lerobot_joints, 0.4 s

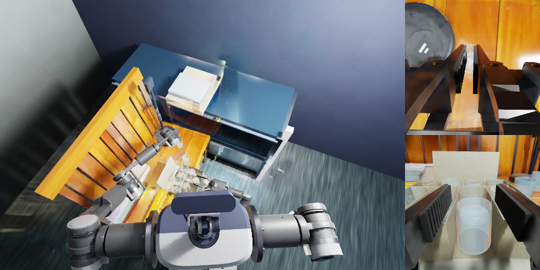R joints -96 94 88 -49 103 68 -140, 395 20 76, 40 92 -5, 92 -40 0, 51. L joints -127 -95 145 -57 -15 64 -29, 687 133 117, 38 -14 -91, -37 -93 -1, 8. Camera -85 8 1479, 50 -3 -86, -5 -100 0
{"right_j1.pos": -96.4, "right_j2.pos": 94.5, "right_j3.pos": 88.3, "right_j4.pos": -49.0, "right_j5.pos": 103.3, "right_j6.pos": 68.2, "right_j7.pos": -140.2, "right_grip.pos": 68, "left_j1.pos": -127.3, "left_j2.pos": -95.1, "left_j3.pos": 144.5, "left_j4.pos": -57.0, "left_j5.pos": -15.3, "left_j6.pos": 63.5, "left_j7.pos": -28.6, "left_grip.pos": 11}

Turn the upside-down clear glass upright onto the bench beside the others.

{"right_j1.pos": -95.8, "right_j2.pos": 94.0, "right_j3.pos": 87.0, "right_j4.pos": -47.6, "right_j5.pos": 105.2, "right_j6.pos": 67.9, "right_j7.pos": -141.1, "right_grip.pos": 71, "left_j1.pos": -127.3, "left_j2.pos": -95.1, "left_j3.pos": 144.5, "left_j4.pos": -57.0, "left_j5.pos": -15.3, "left_j6.pos": 63.5, "left_j7.pos": -28.6, "left_grip.pos": 10}
